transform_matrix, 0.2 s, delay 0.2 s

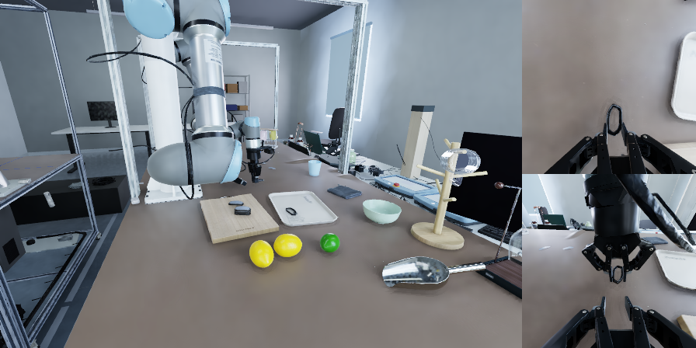R 328 -74 36, 81 13 -57, 16 -99 0, 42. L 397 -73 39, 2 -9 -100, 8 -99 9, 31. Camera 49 -1247 464, 29 91 -31, 95 -31 0
right matrix: 0.565 0.158 0.810 0.328 0.086 -0.987 0.132 -0.074 0.820 -0.005 -0.572 0.036; gripper: 0.042
left matrix: 0.997 0.078 0.021 0.397 0.080 -0.993 -0.085 -0.073 0.014 0.087 -0.996 0.039; gripper: 0.031

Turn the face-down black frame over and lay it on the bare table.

right matrix: 0.564 0.158 0.810 0.328 0.087 -0.987 0.132 -0.074 0.821 -0.004 -0.571 0.036
left matrix: 0.988 0.157 0.001 0.391 0.157 -0.988 -0.001 -0.065 0.001 0.001 -1.000 0.039; gripper: 0.000
